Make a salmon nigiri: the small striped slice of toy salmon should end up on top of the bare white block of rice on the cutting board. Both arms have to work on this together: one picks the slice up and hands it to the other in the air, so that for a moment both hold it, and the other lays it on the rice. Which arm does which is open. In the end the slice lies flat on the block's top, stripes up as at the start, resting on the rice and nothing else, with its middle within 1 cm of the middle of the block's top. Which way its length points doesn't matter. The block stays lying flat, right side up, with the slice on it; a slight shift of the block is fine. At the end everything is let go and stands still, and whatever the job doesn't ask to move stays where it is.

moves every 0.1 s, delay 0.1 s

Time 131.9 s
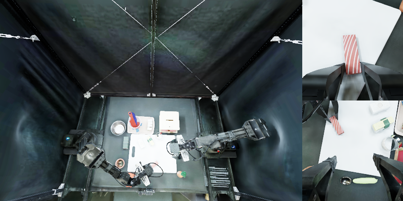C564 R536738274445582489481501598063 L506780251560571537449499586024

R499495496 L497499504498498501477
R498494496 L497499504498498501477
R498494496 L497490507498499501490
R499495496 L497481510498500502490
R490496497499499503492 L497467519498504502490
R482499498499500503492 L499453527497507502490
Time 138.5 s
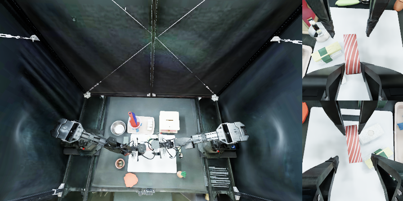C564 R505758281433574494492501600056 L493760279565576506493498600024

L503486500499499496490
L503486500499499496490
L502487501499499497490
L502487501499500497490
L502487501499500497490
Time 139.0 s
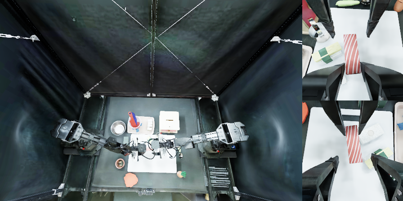C564 R505758281433574494492501600056 L493759279565576506493498600024

L503487501499499497490
L503487500499499497490
L503487501499499497490
L503486501499500496490
L503486501499500496490
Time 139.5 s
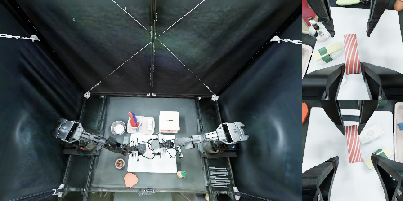C564 R504758281433574494492501600056 L493760279565576506493498600024

R499505501 L503487500499500496490
R497509500 L502488501499499497490
R497512500 L503487501499499497490
R498514500 L502488501499499497490
R499512500 L503487500499500497490
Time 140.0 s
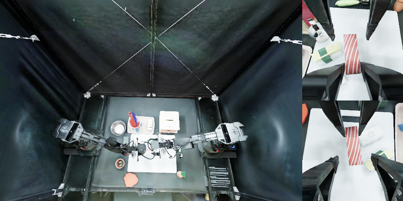C564 R503759281432573494492501600056 L493759279565576506493499600024

R500511500 L503487500499500497490
R500508500 L503487501499500496490
R501507500 L503487501499499496490
R501506500500500498460 L502487501499499497490
R501505500500500499460 L502487501499499497490
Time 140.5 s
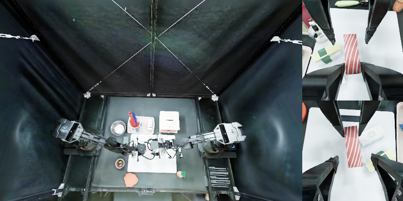C564 R503760281432573494492501600049 L493759279565575506493499600024

R502506500500499498460 L502488501499500497490
R502506500500499498477 L503487502500500497490
R501505501500500499478 L502487501500500497490
R501506501501500499478 L503487501500500497490
R502506501 L503487501500500497490
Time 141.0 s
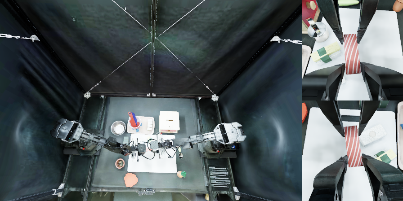C564 R503760280432573494492501600024 L493759279565576505493499600024

R502505501 L503488502500500497490
R502505501 L503487502499499497521
R502505500 L503487502499499496521
R502506500 L503487502499499496517
R502505500 L503488501499500497500
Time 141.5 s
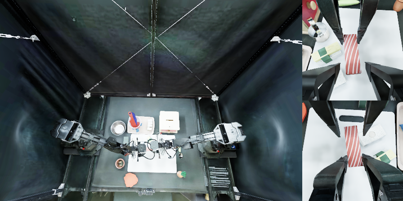C564 R503761280432573494492501600024 L493759279565576506493499600042

R502505501 L503487501499500497500
R502506500 L502488501499499497500
R502506500 L503487501499499497500
R500505499499501496490 L494480503500499497500
R499505497498503494490 L485472505500499497500
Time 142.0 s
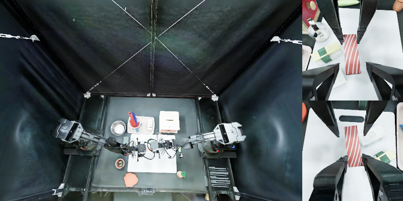C564 R503761280432573494492501600024 L493759279565576506493499600044

R495504496496506492490 L469468510500501498512
R492505495496509490490 L457470513500502500512
R491506495496512488490 L451477513500503501507
R491506497497514487490 L449484514499504501500
R491506500499516488490 L450491512498505501500
